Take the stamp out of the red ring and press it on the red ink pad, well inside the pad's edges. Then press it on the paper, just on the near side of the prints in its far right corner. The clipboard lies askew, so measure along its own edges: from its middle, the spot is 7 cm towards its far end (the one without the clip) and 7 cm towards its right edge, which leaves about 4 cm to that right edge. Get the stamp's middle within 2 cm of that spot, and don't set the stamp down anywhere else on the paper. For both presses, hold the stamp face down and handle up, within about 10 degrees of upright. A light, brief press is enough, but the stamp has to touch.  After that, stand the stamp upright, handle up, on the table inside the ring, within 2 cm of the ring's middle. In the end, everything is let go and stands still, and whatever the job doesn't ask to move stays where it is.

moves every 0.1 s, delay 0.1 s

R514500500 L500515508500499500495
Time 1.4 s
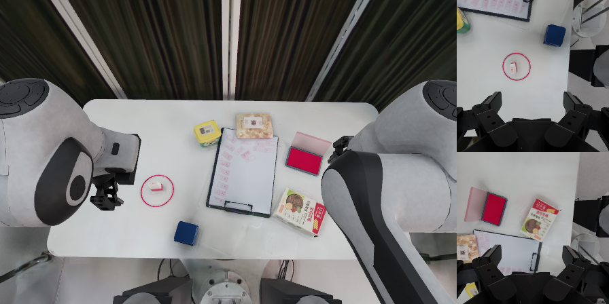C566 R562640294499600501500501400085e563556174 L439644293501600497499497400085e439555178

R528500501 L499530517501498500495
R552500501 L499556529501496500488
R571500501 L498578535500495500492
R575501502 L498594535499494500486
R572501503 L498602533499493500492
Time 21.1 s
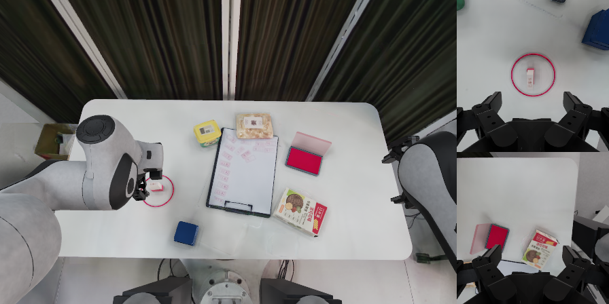C566 R594640294499600501500501400085e564554180 L439686307500600500508500400085e439549217

hold
hold
hold
hold
hold
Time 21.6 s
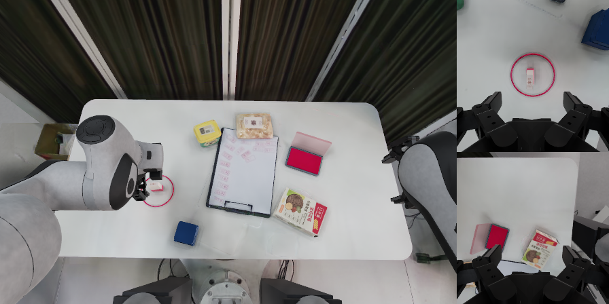C566 R594640294499600501500501400085e564554180 L439686307500600500508500400085e439549217

hold
hold
hold
hold
hold
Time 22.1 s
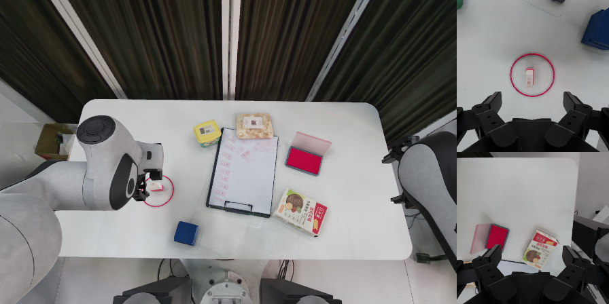C566 R594640294499600501500501400085e564554180 L439686307500600500508500400085e439549217

done
